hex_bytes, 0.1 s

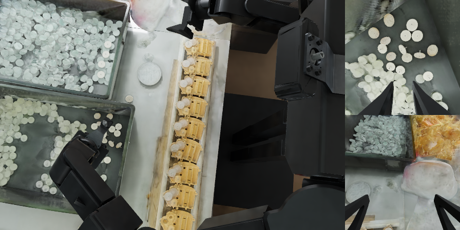R 3 744 450, -80 55 22, 18 -14 97, 99. L -242 852 66, -7 97 21, 80 18 -58, 28. Base. Camera 931, 0 98 19, 100 0 0

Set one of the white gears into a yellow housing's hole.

80080080080080080001C7D780A8207FA7F57EBB5F800800800
